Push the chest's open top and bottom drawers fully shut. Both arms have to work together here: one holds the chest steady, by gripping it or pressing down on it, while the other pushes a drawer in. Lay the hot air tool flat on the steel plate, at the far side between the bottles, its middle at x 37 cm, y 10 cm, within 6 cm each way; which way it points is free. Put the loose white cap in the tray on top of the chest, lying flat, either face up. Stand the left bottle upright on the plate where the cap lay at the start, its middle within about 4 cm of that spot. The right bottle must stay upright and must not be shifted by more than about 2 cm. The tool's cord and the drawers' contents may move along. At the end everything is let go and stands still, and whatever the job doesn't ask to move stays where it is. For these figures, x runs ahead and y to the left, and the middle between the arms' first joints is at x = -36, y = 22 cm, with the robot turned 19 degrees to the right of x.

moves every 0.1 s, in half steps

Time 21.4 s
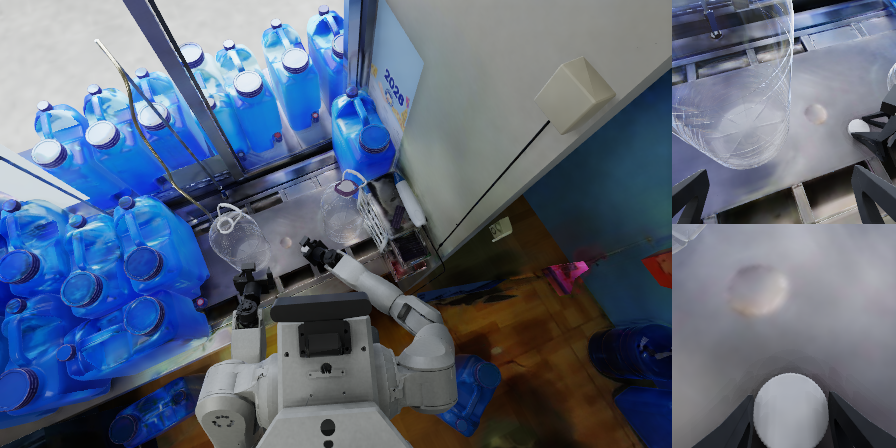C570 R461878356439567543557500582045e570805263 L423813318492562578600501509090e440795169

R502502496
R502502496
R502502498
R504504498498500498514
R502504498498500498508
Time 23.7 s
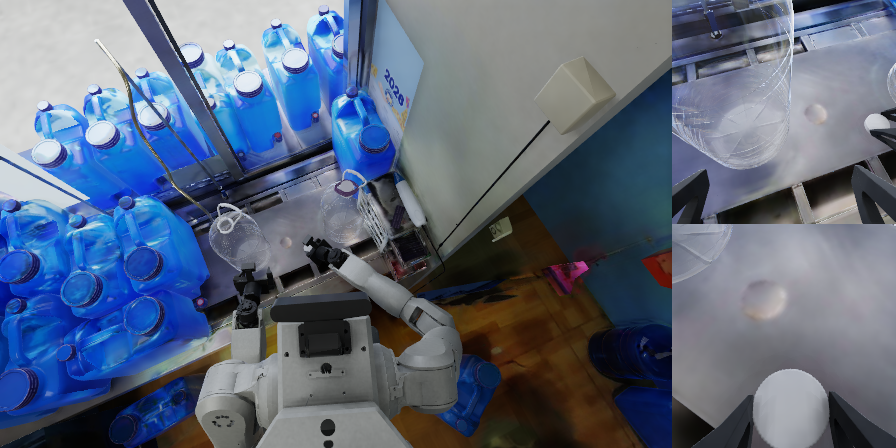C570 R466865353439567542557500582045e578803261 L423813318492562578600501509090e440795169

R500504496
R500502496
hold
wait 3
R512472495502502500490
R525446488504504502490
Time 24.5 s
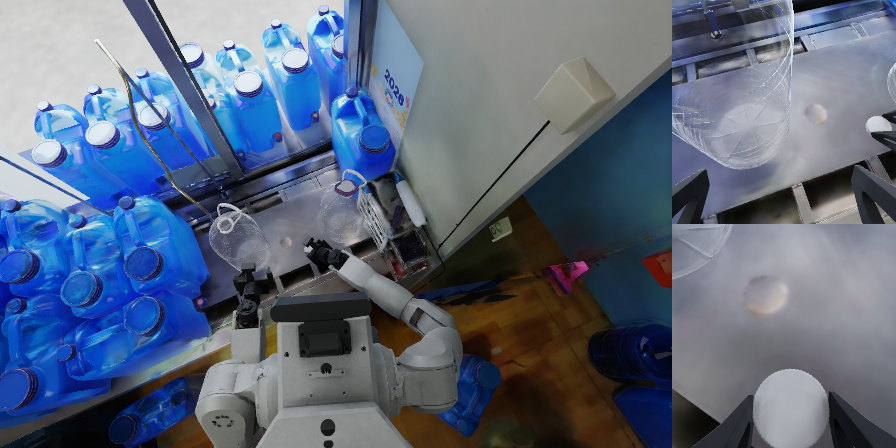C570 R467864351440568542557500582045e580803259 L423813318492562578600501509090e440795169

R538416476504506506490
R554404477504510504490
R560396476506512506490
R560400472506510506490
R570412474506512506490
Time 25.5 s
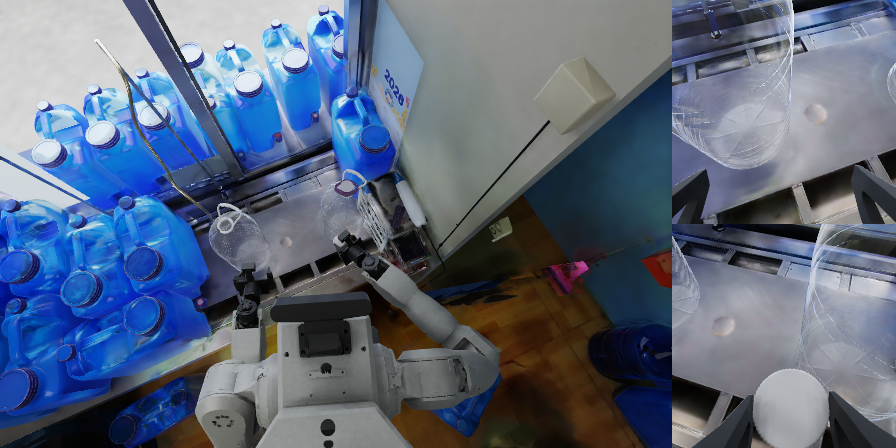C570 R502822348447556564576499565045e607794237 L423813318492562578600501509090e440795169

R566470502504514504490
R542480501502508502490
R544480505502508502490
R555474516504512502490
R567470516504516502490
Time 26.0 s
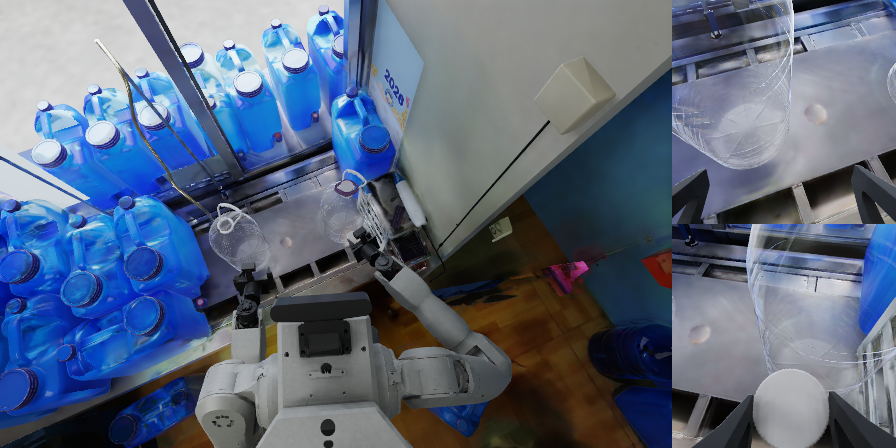C570 R516816351453553570583499556045e612790231 L423813318492562578600501509090e440795169

R548482509502510500490
R541486511500510502490
R553484521500514502490
R566480528500518500490
R545486521500512500490
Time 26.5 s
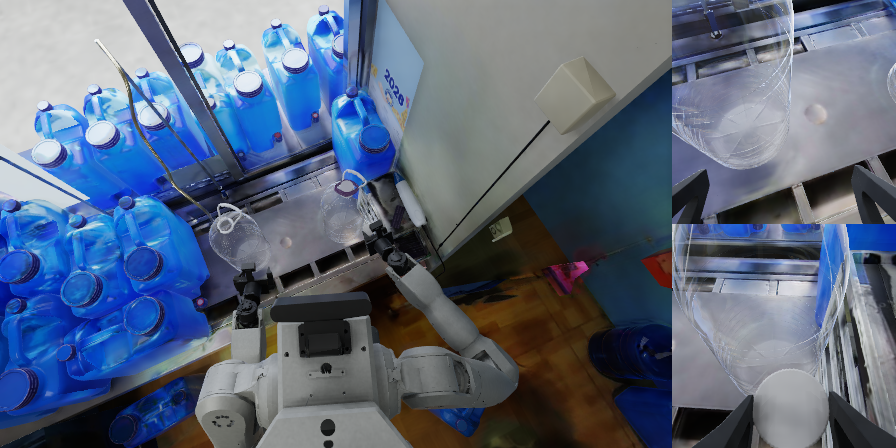C570 R530811356462552576589499545045e615788228 L423813318492562578600501509090e440795169

R539492520496512500490
R550492531494516498490
R560492540494520498490
R542490533500514500490
R538494536498514500490
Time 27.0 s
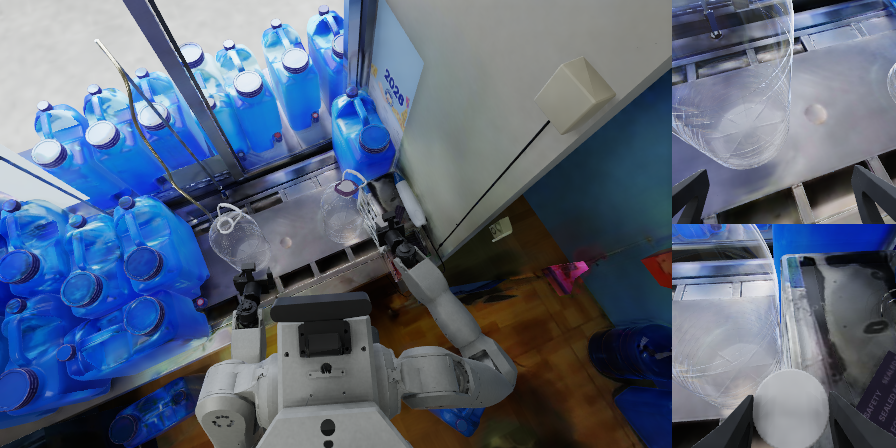C570 R542809363473555579594499533045e614789230 L423813318492562578600501509090e440795169

R543494545494516498490
R551492555492520497490e491506542
R535486542498514500490e508494539
R517492551496508498490
R506504559492508497490
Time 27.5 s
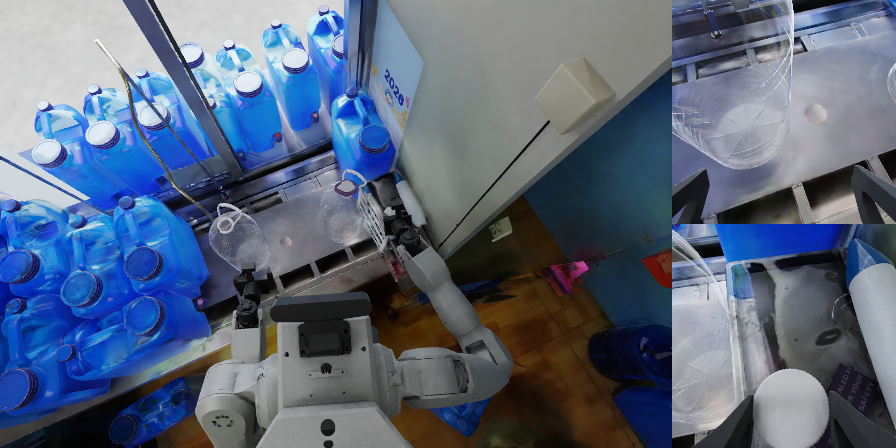C570 R550809374484561577598499522045e612790238 L423813318492562578600501509090e440795169

R498504564492508499490
R495494554496506500490e496496566
R498496536496504500490e517480551
R504492532
R510490535500504498490
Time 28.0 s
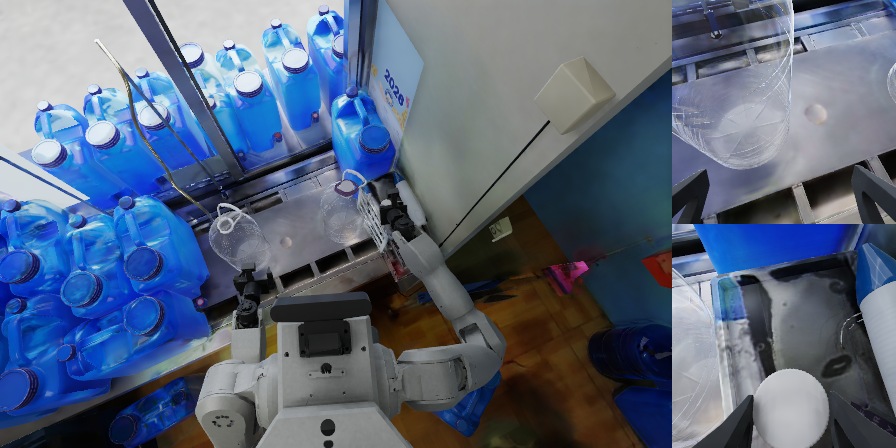C570 R548811383486566574598500519045e610790250 L423813318492562578600501509090e440795169

R502498526498504498490
R495496522e518478537
R493498520498500500490e528468540
R505494522
R518486531502504496490
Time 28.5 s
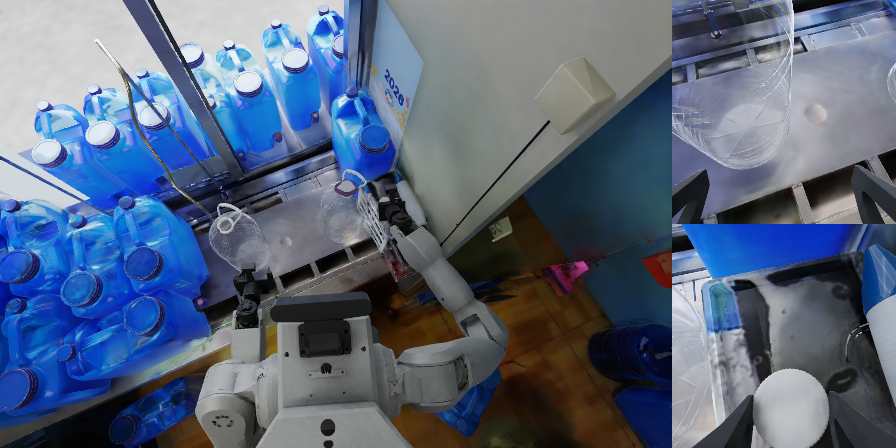C570 R547812386487568572598500518045e612787256 L423813318492562578600501509090e440795169

R503492520e512480529
R499496510e515482521
R502494506
R511490509
R504496504
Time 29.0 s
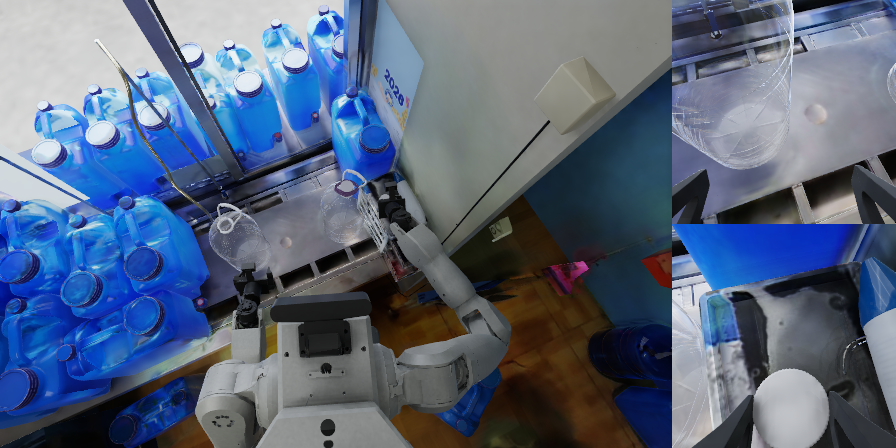C570 R547812388487568572598500517045e613785259 L423813318492562578600501509090e439795169

R504498504
R504496504
R502496502
R502498502
hold
R502496502
R502496502
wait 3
R504512502 L516494497498510500490
R504526502 L530488494496520500490
R508534501 L545480491496532502481
R506536498e514486505 L551474487496538502486
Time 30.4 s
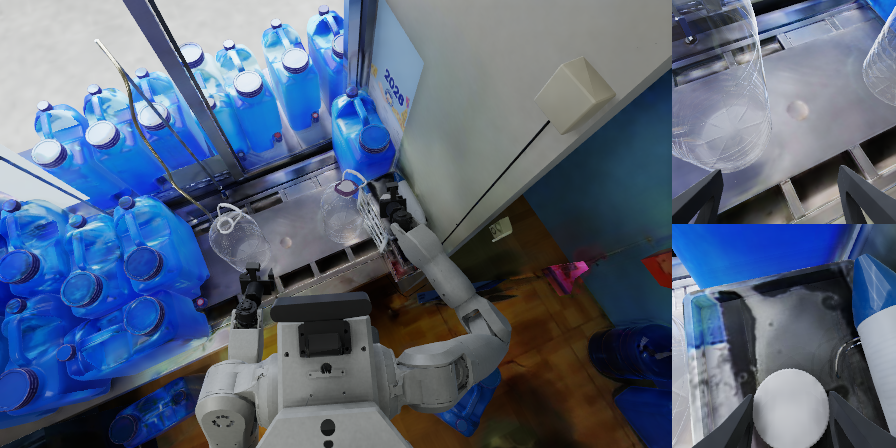C570 R548815389488567573599499517045e614785259 L430810318505563577600500494068e431795169

R504524498498500500514e517482509 L563476490494540502480
R506510500496502500513 L566478496494538502488
R504496504498502500510 L548484503496526500495
R502478496 L543484519500516502492e441508542
R501466486e524476502 L555490523500512502491e383498569
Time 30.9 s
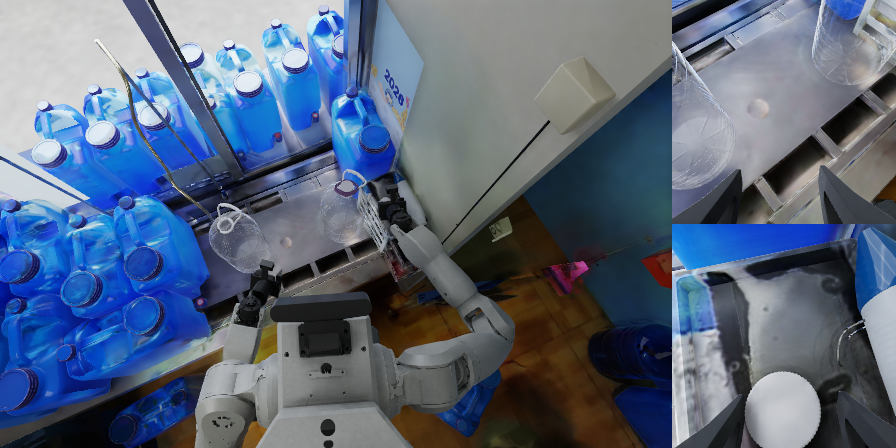C570 R549817388489569572599499516056e616782259 L444807317522566572596499471045e412794174

R501456484e532470500 L576488527498518500495
R508464493 L545490525500512506500e366488590
R514478475508498503491 L554492529500514506500e377490608
R517486451512498505491 L570494532498516504500e396496624
R529496428512496501495 L570492540500516506500e417500635
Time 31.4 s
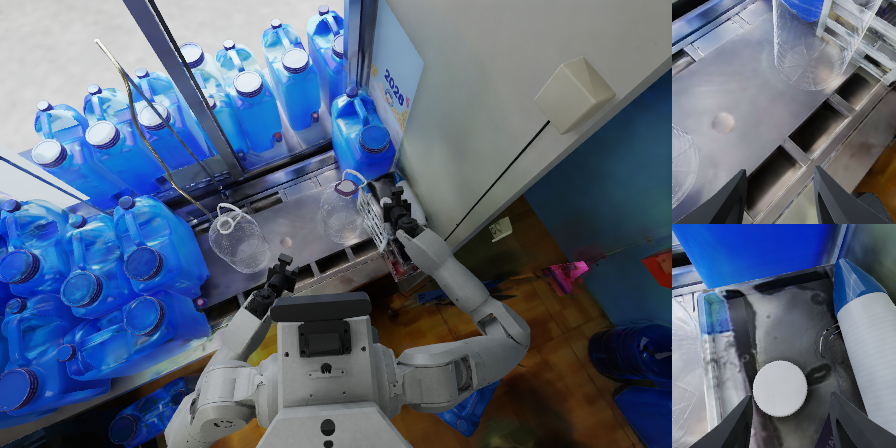C570 R551808383487564576599501516047e623776256 L458806320529568568593498463042e391793191

R523504445506498498500 L550490537502510506500e441500610
R521506445508498501490 L558490538500512504500e455502615
R519498447514498503490 L566490538500514502500e464502622
R519502455510498501494 L542490533502508502500e468496596
R521514449506498498500 L550490535502510502500e484502597
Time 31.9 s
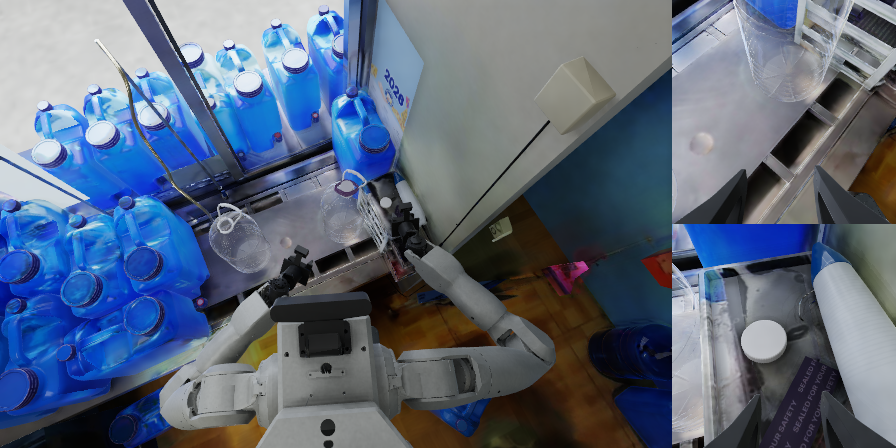C570 R557808370486555582599499517036e634766243 L472805326534569564589498454042e382794214

R510502469506498502500 L528490526502506502500
R508508470 L513490523
R514504467506498500491 L533496520500504502500e498500560
R514498473508500503491 L538502508498508502500e484490563
R519510455506498500495e522466463 L551496523498512502500e495496582
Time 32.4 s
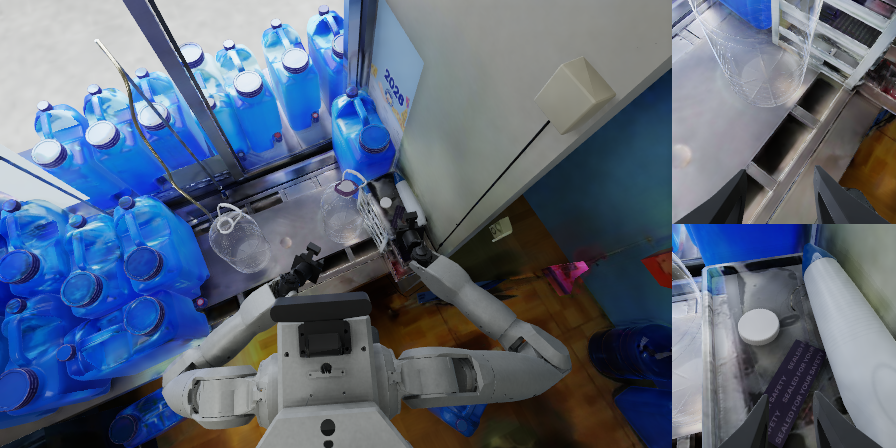C570 R561807364485550586598499518027e639759237 L481806328538570560586498449042e382794226

R512508465 L516484535504502504500
R515512453506498500500 L534488532502504502500
R512506463506498500500 L534500508e497492548
R510506473 L530504502498508498500e485484547
R512508465506498500491 L524490528504504502496
